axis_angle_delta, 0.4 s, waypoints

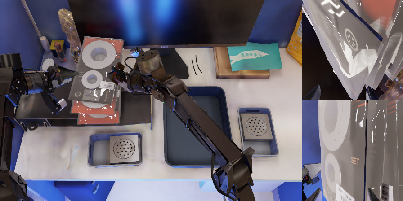R 522 62 260, 52 69 -50, -3 -57 -82, 49. L 550 196 260, 42 -80 -42, 22 54 -81, 50. Camera -7 3 1005, 51 -5 -86, -11 -99 0

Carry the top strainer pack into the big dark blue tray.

right position: 0.7 0.7 -0.6; rotation: -0.18 0.17 -0.97 0.6; gripper: 5.1
left position: 0.6 -0.7 -0.4; rotation: 0.26 -0.53 0.81 0.4; gripper: 5.0
